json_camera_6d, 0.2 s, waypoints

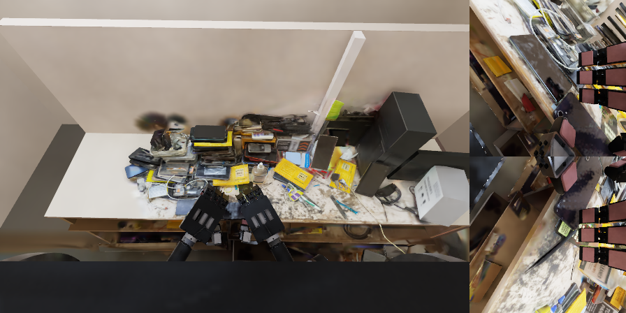R 44 235 916, -87 2 49, 31 -75 59, 59, tips -27 91 162, -24 150 177, -28 174 154, -27 193 127. L -83 229 915, 77 14 62, 24 84 -49, 59, tips -25 -97 158, -22 -158 170, -30 -180 146, -29 -198 118. Base. Camera 926, 0 -55 -83
{"right": {"position": [0.044, 0.235, 0.916], "rotation": [-0.376, -0.662, -0.648, 0.307, -0.749, 0.587], "gripper": 0.059, "thumb": [-0.027, 0.091, 0.162], "index": [-0.024, 0.150, 0.177], "middle": [-0.028, 0.174, 0.154], "ring": [-0.027, 0.193, 0.127]}, "left": {"position": [-0.083, 0.229, 0.915], "rotation": [0.596, -0.520, -0.612, 0.236, 0.842, -0.485], "gripper": 0.059, "thumb": [-0.025, -0.097, 0.158], "index": [-0.022, -0.158, 0.170], "middle": [-0.030, -0.180, 0.146], "ring": [-0.029, -0.198, 0.118]}, "base": [0.000, 0.000, 0.000]}

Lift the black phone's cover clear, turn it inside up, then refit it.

{"right": {"position": [0.044, 0.236, 0.917], "rotation": [-0.374, -0.663, -0.648, 0.308, -0.748, 0.587], "gripper": 0.058, "thumb": [-0.027, 0.091, 0.162], "index": [-0.024, 0.150, 0.176], "middle": [-0.027, 0.175, 0.155], "ring": [-0.026, 0.194, 0.127]}, "left": {"position": [-0.082, 0.232, 0.921], "rotation": [0.600, -0.522, -0.606, 0.239, 0.840, -0.487], "gripper": 0.058, "thumb": [-0.025, -0.097, 0.159], "index": [-0.022, -0.158, 0.170], "middle": [-0.030, -0.180, 0.146], "ring": [-0.029, -0.198, 0.118]}, "base": [0.000, 0.000, 0.000]}
